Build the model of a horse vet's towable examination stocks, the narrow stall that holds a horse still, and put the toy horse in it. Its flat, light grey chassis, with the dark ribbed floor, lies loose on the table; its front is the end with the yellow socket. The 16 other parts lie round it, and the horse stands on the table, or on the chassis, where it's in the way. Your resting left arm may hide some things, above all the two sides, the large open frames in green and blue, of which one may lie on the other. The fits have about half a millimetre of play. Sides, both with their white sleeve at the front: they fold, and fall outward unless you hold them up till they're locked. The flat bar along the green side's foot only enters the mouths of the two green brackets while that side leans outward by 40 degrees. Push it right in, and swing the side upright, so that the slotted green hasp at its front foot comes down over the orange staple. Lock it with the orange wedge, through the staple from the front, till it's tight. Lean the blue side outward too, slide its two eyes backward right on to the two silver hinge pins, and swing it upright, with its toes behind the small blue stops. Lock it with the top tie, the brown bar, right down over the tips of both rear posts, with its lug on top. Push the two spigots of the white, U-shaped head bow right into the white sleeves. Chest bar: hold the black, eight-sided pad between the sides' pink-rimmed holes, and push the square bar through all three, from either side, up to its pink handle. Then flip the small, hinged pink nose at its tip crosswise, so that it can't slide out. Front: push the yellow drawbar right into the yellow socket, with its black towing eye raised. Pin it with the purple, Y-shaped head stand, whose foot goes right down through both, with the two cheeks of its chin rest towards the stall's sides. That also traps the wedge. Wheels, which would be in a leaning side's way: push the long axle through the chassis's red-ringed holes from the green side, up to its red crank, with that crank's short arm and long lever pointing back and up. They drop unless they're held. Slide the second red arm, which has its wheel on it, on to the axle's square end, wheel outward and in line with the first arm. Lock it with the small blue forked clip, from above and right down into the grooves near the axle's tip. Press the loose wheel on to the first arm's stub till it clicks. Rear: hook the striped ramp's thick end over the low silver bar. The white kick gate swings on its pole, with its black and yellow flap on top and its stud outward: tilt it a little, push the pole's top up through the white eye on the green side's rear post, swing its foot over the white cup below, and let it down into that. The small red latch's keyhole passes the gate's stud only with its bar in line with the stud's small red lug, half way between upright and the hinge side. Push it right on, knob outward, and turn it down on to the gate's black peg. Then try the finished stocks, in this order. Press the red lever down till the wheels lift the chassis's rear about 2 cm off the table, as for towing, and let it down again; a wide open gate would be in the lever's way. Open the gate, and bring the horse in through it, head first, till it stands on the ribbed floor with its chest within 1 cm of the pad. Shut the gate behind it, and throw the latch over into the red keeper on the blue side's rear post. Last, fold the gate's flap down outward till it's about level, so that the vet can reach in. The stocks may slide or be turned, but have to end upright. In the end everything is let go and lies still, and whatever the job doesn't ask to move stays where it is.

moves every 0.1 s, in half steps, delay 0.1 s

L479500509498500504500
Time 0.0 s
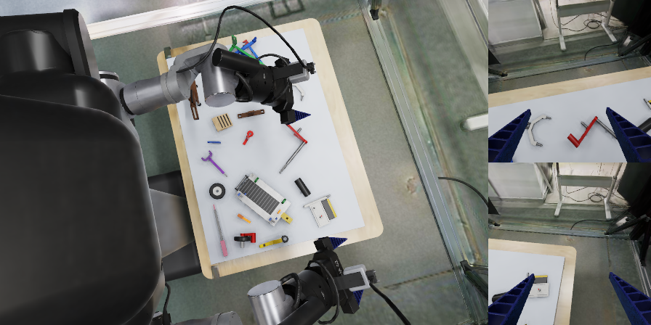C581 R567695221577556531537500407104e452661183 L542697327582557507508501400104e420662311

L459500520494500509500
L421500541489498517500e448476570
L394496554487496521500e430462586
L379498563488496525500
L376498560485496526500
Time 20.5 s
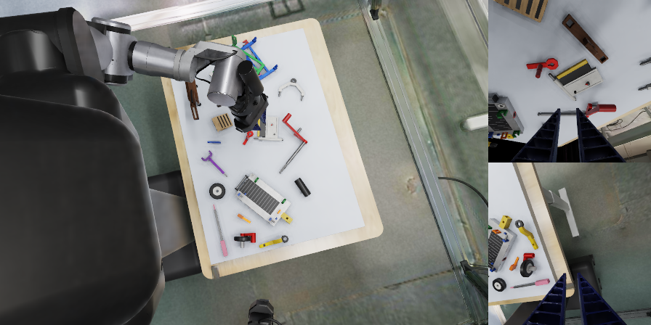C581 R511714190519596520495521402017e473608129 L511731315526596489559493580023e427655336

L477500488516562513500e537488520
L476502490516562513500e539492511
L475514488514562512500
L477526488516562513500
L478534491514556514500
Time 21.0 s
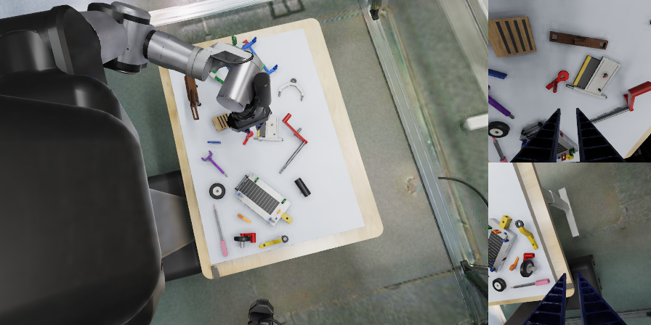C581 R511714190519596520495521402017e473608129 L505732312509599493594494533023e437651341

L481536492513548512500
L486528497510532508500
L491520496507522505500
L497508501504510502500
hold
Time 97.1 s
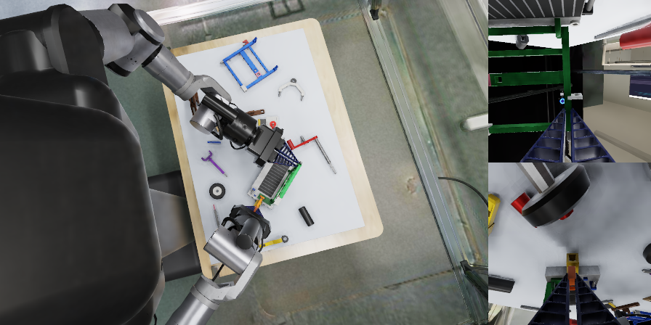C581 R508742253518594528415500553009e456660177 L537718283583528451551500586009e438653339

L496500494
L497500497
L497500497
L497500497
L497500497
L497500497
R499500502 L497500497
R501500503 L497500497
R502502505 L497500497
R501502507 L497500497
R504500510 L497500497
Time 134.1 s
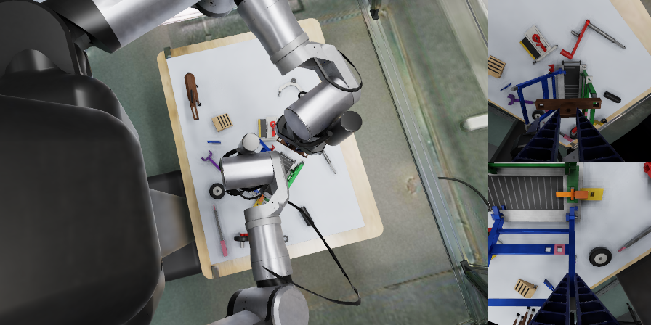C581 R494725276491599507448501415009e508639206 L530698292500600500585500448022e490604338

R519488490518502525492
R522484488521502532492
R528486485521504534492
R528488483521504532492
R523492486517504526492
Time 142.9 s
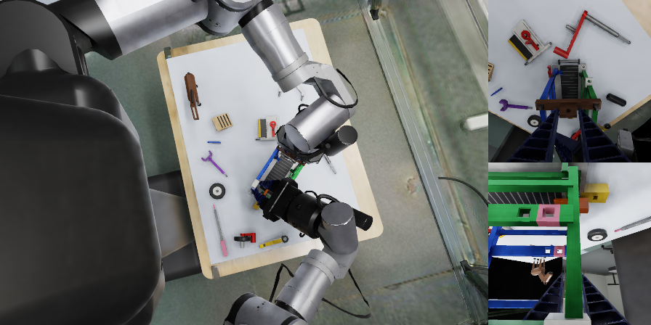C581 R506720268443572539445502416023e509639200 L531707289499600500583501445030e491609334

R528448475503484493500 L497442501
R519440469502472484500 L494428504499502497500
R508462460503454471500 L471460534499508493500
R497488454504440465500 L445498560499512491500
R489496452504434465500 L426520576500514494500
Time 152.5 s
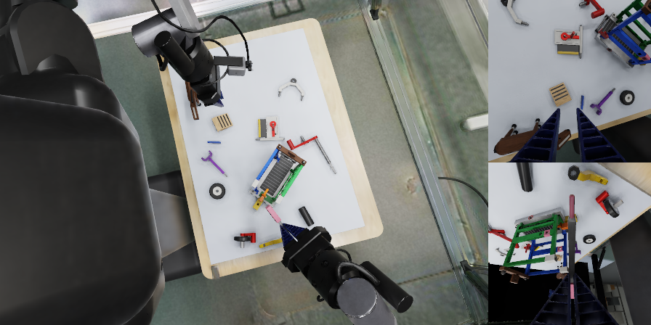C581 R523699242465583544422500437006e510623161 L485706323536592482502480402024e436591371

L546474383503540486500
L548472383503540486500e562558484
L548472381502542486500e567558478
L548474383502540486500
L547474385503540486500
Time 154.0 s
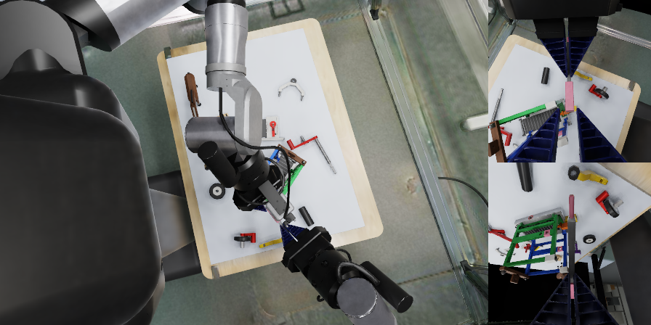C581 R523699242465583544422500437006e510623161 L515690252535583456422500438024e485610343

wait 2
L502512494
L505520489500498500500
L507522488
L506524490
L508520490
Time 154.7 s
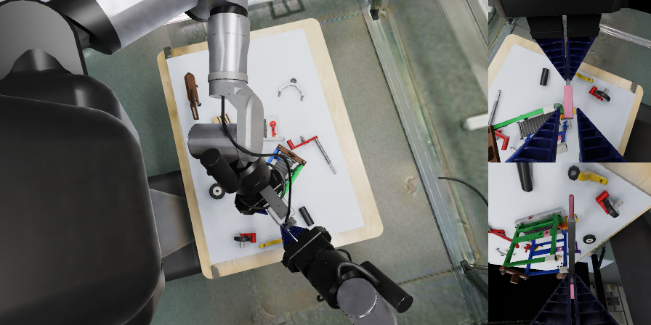C581 R523699242465583544422500437006e510623161 L516694250535583456422500437024e486613341

L506518491
L502510496
L498504499
hold
hold
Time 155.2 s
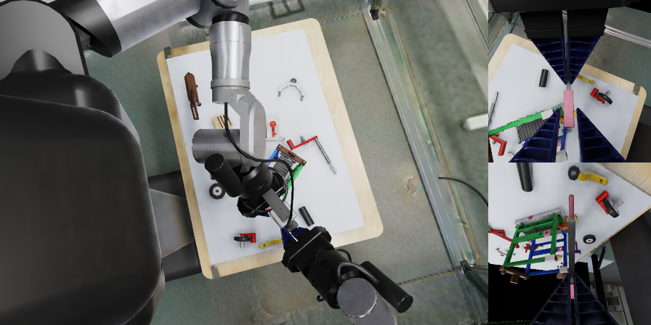C581 R523699242465583544422500437006e510623161 L517697249536583456422500437024e486615339

L498500499500500500475
L498500499500500500475
L500500500500500500487
L500500500500500500488
L500500500500500500488
hold
R501498498500500500514
R503496497500500500509
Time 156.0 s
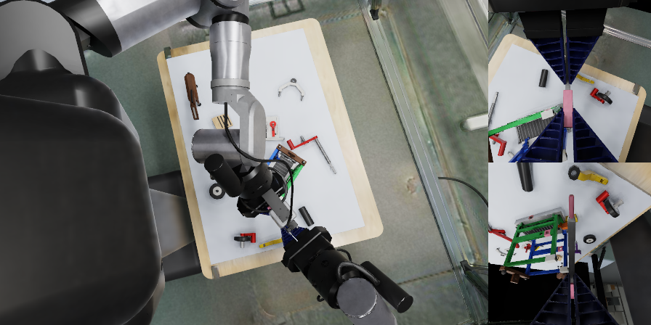C581 R523699242465583544422500437007e510622161 L517697249536583456422500437013e486615339

R508484490500500500506
R512472486
R518468483
R515468484
R510482491
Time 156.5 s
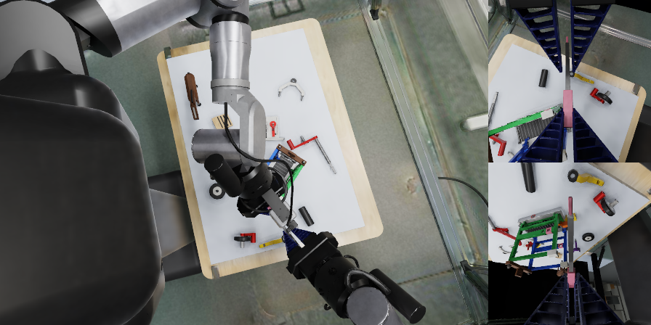C581 R525694239464583544422500437015e511620160 L517697249536583456422500437013e486615339

R503496499
hold
hold
R501506503499500497523 L480502511497498507490
R505512504497500497523 L458506524495496513490
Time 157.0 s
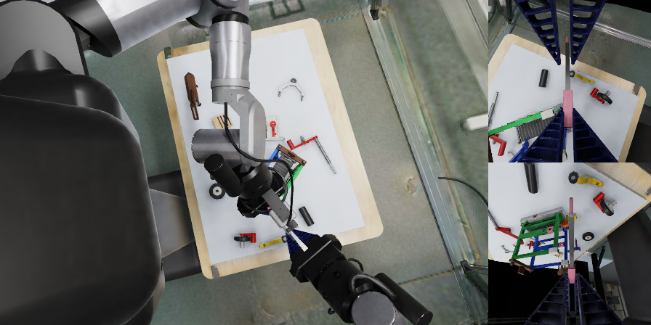C581 R526692238465583544422500437020e511618159 L516697249535583456422499437013e485615341

R509524506496502494513 L426510543491492522490
R513530505495504491500 L401514552490490530490
R515540506491506490500 L395516563491486533490
R515546510487506488500 L394514565491482533490
R519550512488504487500 L399514573493474534490
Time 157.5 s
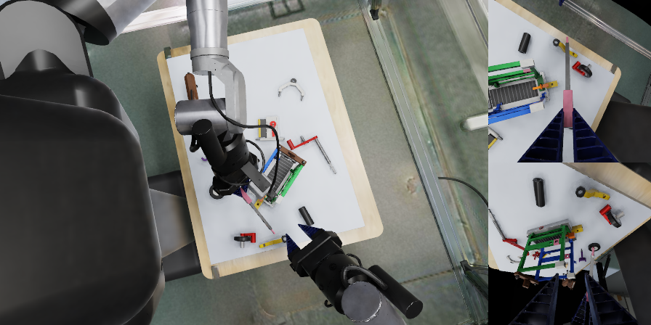C581 R530700239473588540420502440037e511620161 L496700262520586453431478431013e473612354

R521550513488504487500 L404516577493470534490
R521552511488508487500 L415516586496464531490
R521552511488506487500 L421516593500460532490
R520552510488506487500 L431516599503456529490
R521552511489506485500 L442518606505454526490
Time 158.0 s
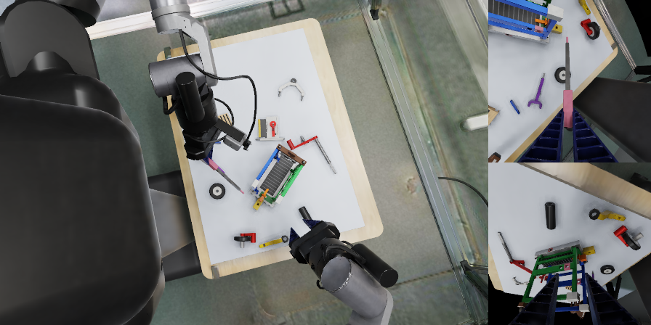C581 R535713242487594531417507444037e513624167 L474704285510588455466460415013e452603367

R520552508488506487500 L451518610506452522490
R522554509486506486500 L463520617510452517490
R523552512486506486500 L473518619512454513490
R520552510488506487500 L481518622513454510490
R520550508488506487500 L494518625513458505490
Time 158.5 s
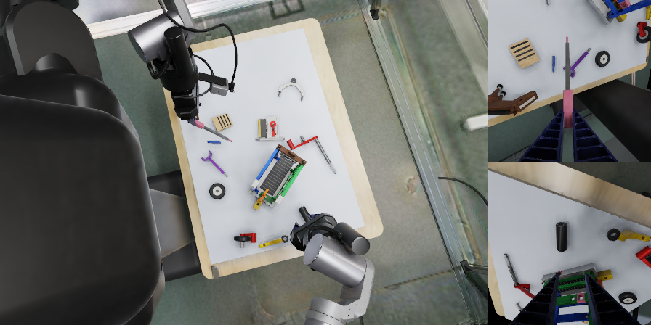C581 R541726245501598520415512448037e514629175 L464708314513593466510465407013e435590371

R519546506490506487500 L501518624514462502490
R517538507491506490500 L514516625516464498490
R516534504490506492500 L519514622515466495490
R511528505492504493500 L523514613514472493490
R509522504494502493500 L521512603511476494490
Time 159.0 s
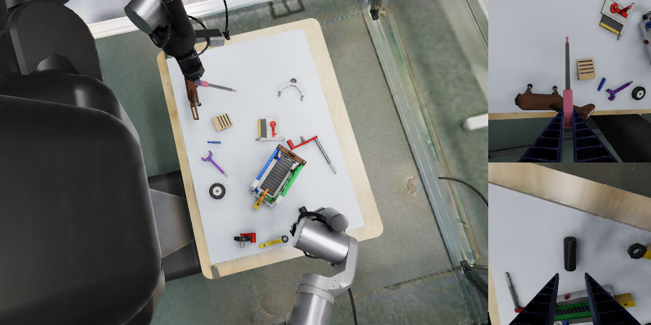C581 R546736246512599511414516451037e513633184 L467712345523596484540475412013e429584370

R508518501 L514508573508482497490
R506512502497502497500 L510506549506488496490
R504506500 L507502520503496497490
L503500508
hold
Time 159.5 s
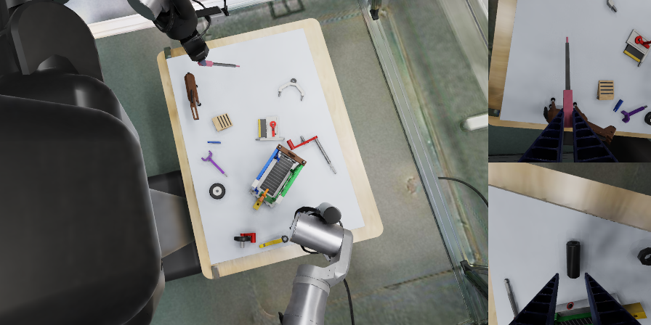C581 R547739247515599509414517452037e512635188 L470714359527596492549479416013e428584370

hold
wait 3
R500506500
R500512500
R500516500
R498516499
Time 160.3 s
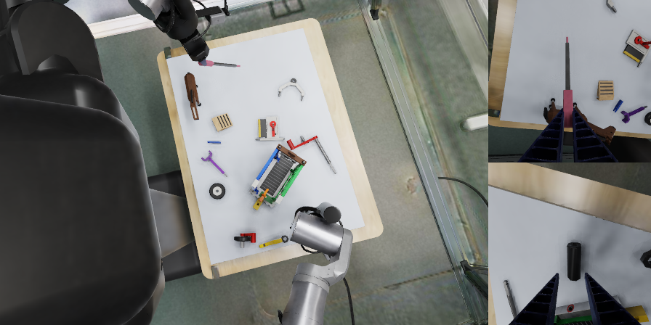C581 R548740247515598508414517452037e512636189 L470714359527596492549479416013e428584370

R498514499
R500514500
R500516500
R498516499
R498516499
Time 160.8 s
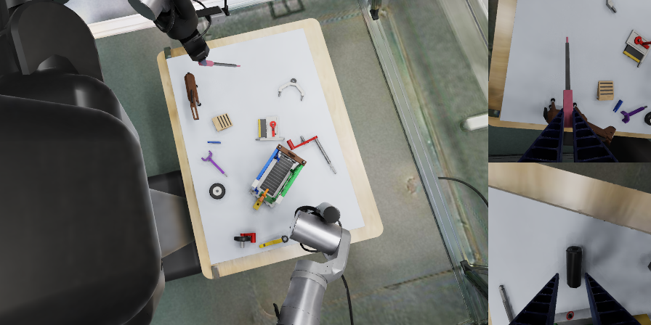C581 R548744247515598508414517452037e511637191 L470714359527596492549479416013e428584370

R498516499
R498516499
R498512499
R498510499
R497510501
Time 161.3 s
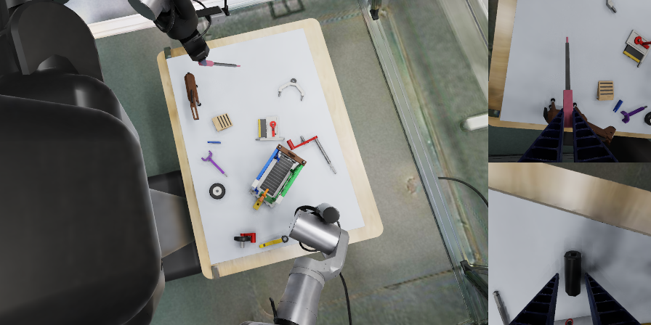C581 R548747247515598508414517452037e510639193 L470714359527596492549479416013e428584370

R498506499
R498502499
hold
hold
R498502499502502501463
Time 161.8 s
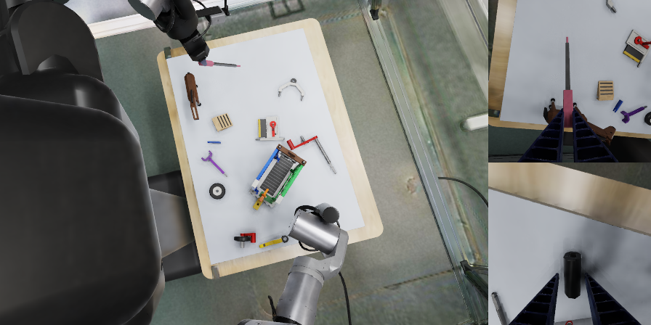C581 R548748247515598508414517452037e509639194 L470714359527596492549479416013e428584370

R498502499502502501463
R498500499500502500477
R500500500500502500479
R500500500500500500479
R501500498500500500479
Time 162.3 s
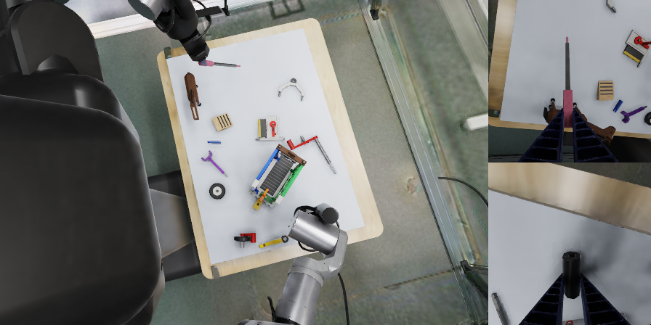C581 R548748247515598508414517453023e510639193 L470714359527596492549479416013e428584370

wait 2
R500488500 L500500496501502498490
R500474500 L500500489500504496490
R498452504 L497502481500506496490
R500438506 L498502480502510494490
R495424513503494499490 L498500473503512493490
R489416517503492499490 L497500471501512492490
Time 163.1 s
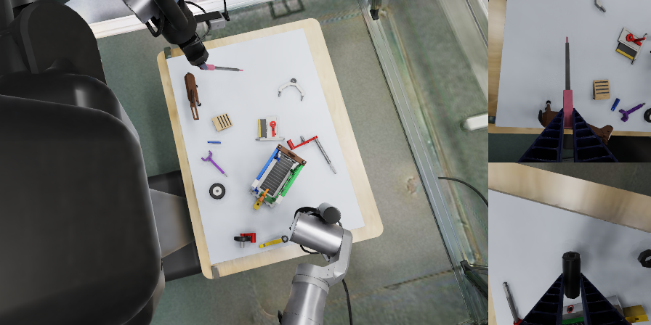C581 R547738247515599508413517453023e512635188 L471714355531595491543478412013e427585370

R485412520501492498490 L498502469502512490490
R485412520500492500490 L498502467502514490490
R486412518502490501490 L498502458503516488490
R489412517503492499490 L499502454503518486490
R485414520501492498490 L499502439503524482490
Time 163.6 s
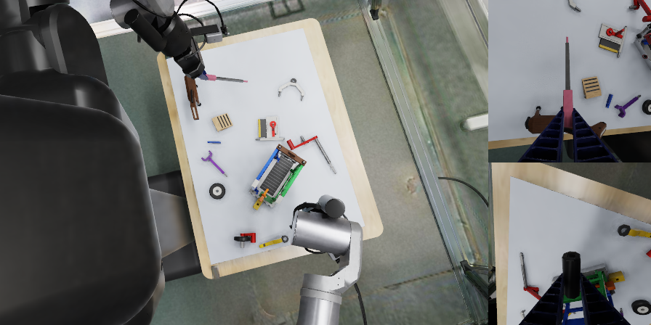C581 R543717250514599509417517447023e517626182 L472713346540591489527476407013e424588370

R482414523501490498490 L500500431505528478490
R470428531501484498490 L499500411506536474490
R460442540500478500490 L503500398508542469490
R444470553502472501490 L502512389507544466490
R437488559503468499490 L502524389505544465490
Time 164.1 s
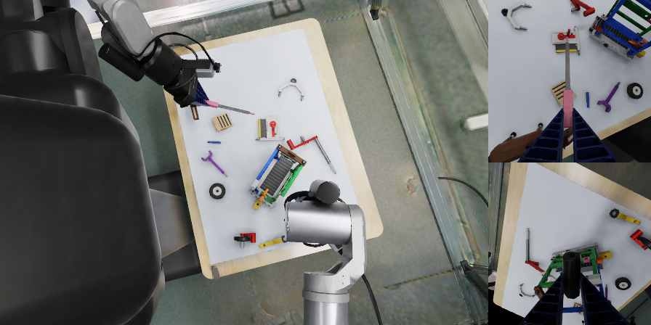C581 R536699257513599511425517436023e520619183 L474713324556579478489481403013e418599369

R435512553500470500490 L498546398507542468490
R443524550500472500490 L498562409508540471490
R457530537497478501490 L498564426508534475490e471594456
R469530528498484499490 L496558440508526480490e481578458
R482522518500490500490 L498542462505516487490
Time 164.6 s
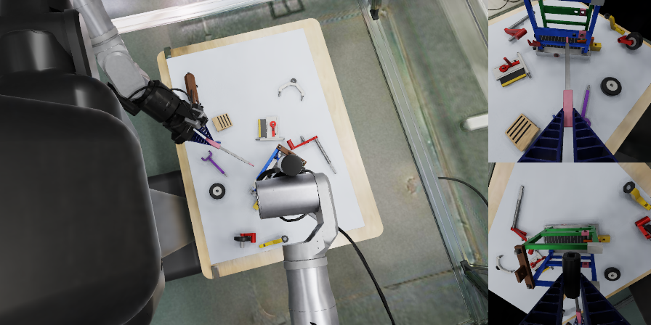C581 R522704269510599513442516420023e520622193 L475725299565564459450495413013e411623362

R485516511500494500490 L497528475503512493490
R493508506 L499514491502506496490
R494502504 L497506497
hold
hold
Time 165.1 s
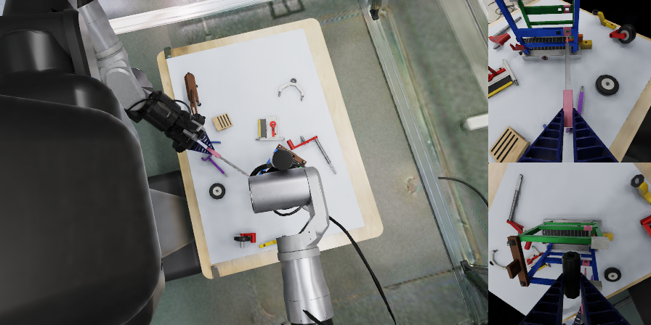C581 R519706271509599514445517418023e519624196 L475729294566561455444499417013e411630358

hold
R500520500 L500502500
R500540500 L503500499
R497562497 L506500496
R497570497 L507500494
R492566493498502499490 L509498495
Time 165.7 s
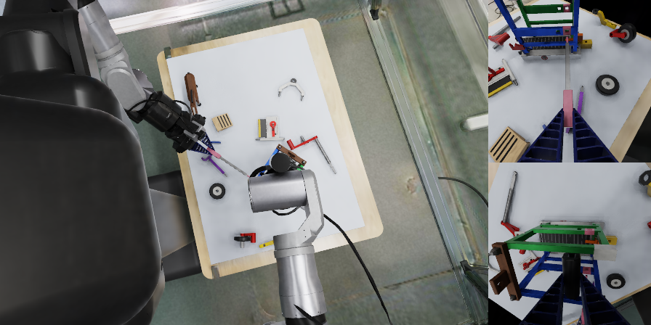C581 R519715272510599514445517418023e517628196 L475730294566561456444500417013e411630358

R491556490 L508498497
R487546488 L508498497
R486538486 L506500496498500499490
R485530490 L506500496
R487526490 L503500499
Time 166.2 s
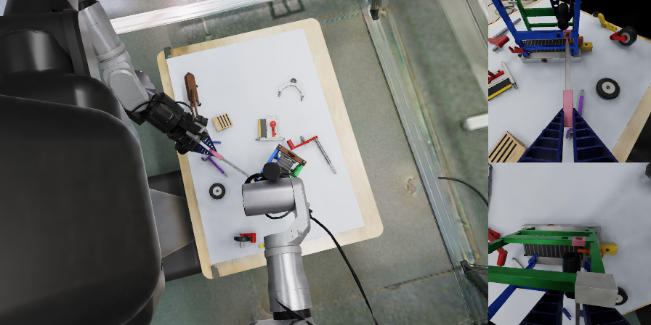C581 R517727269511599513445517418023e513634196 L477729293566560455444499417013e412631358

R491516494
R497506497
hold
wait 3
L505500498
R502498501501500503490 L509500495
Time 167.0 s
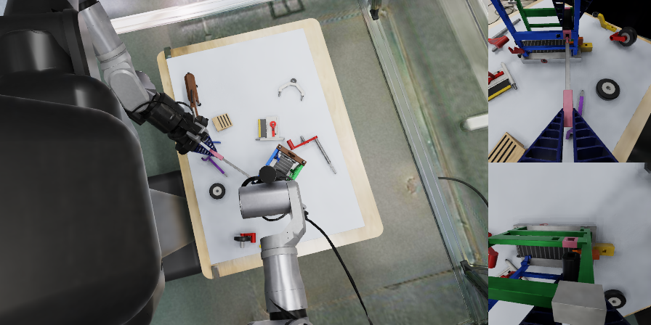C581 R515730268510599513445517418023e512635195 L477730293566561455444499417013e412631357

R502498501502500505490 L510500491
R505498498502500505490 L510500491
R503498499 L512498492
R503498499501500503490 L511498494
L506498496
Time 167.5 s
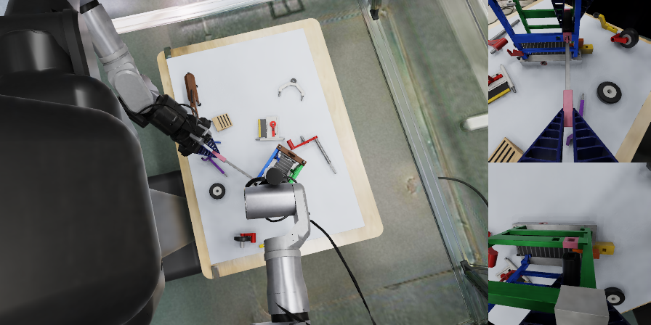C581 R515729268507599515445516418023e513635195 L479730292566561455444499417013e412632357

R504498500
hold
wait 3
R501500498499500497490 L502500496
R501502498498502495490 L504500495
R498502499 L504500495
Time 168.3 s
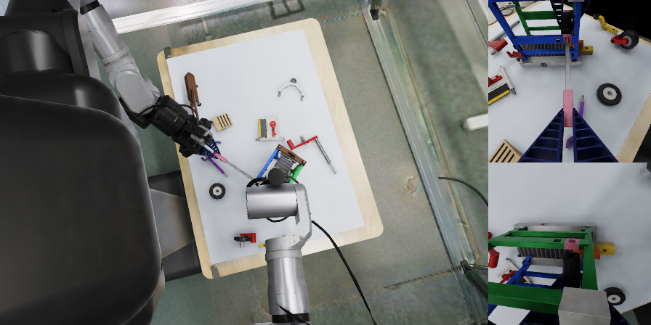C581 R516729268508599514444516419023e513635195 L480730291566561455444499417013e413633357

R493502501497500497490 L503498497
R494502500 L503500499
R492500503 L503500499
hold
hold
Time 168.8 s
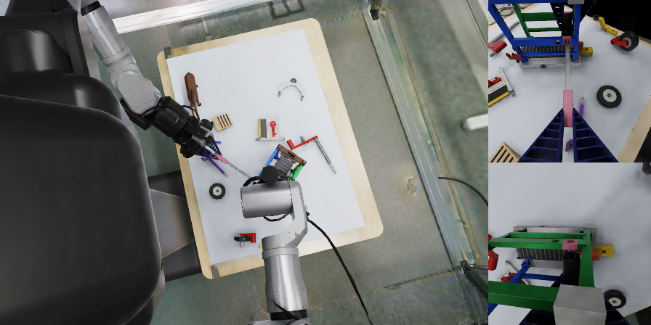C581 R516730268510599513444516419023e512635196 L481729290566560455444499417013e413633356

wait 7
L503500499501500503490
L505500498
L509496495
L509498495
L507498494
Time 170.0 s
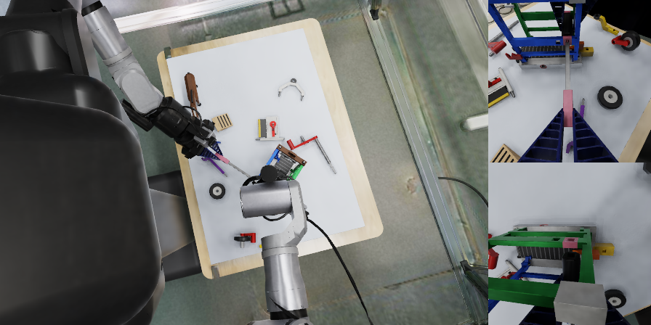C581 R516730268510599513444516419023e512635196 L482729290565562456444499417013e414633357

L507498492
L507500492
L509500493
L507500494
L507500494
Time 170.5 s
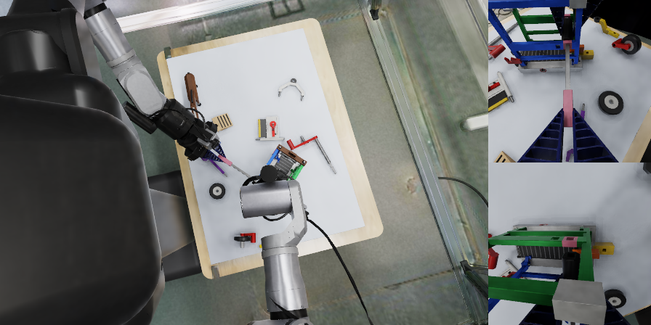C581 R516730268510599513444516419023e512635196 L484729288565561455444499417013e415634356

L507500492
L507500494
L509498493
L509500493
L509500493
